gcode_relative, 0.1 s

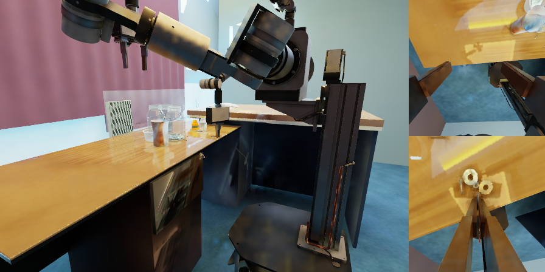R 355 -80 13, 0 0 -100, -37 -93 0, 3. L 422 452 362, 1 1 -100, -5 -100 -2, 74. Camera -160 1014 290, 47 -85 -23, -88 -48 0

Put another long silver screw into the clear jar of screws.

T1 G91 G1 X0.0 Y0.1 Z2.8 A0.0 B0.0 C0.0 S0.0
